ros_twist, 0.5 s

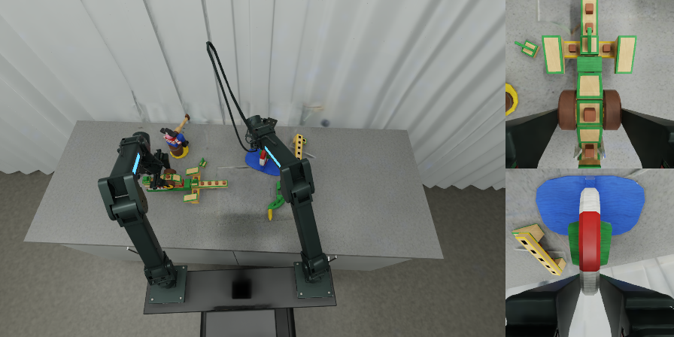R 537 -126 165, 45 -22 -87, 44 90 -1, 20. L 384 296 179, 0 -23 -97, -100 -1 0, 72. Camera -93 -45 1137, 46 -1 -89, -3 -100 -1

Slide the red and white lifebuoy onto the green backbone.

right_twist: {linear: {x: -0.023, y: 0.046, z: 0.097}, angular: {x: 0.01, y: 0.01, z: 0.21}}
right_gripper: {position: 0.005}
left_twist: {linear: {x: 0.000, y: 0.000, z: 0.000}, angular: {x: 0.00, y: 0.00, z: 0.00}}
left_gripper: {position: 0.057}
